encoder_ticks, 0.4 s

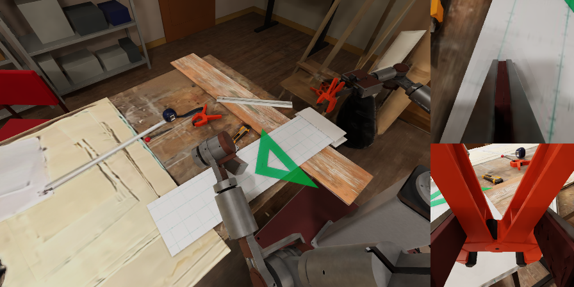R joints 98 -70 -75 -81 93 81 -74, 443 -305 142, 44 86 -23, 86 -49 -16, 45. L joints -105 -83 108 -93 -46 85 58, 517 237 33, 11 -63 -77, -99 -17 0, 0. Camera 222 595 725, 46 -39 -79, -64 -76 0
3159,1256,1198,1123,3105,2975,1207,45,848,1106,3273,986,1522,3013,2709,0

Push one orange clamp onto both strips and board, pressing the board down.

3103,1259,1282,1148,3157,2972,1288,0,848,1106,3273,986,1522,3013,2709,0
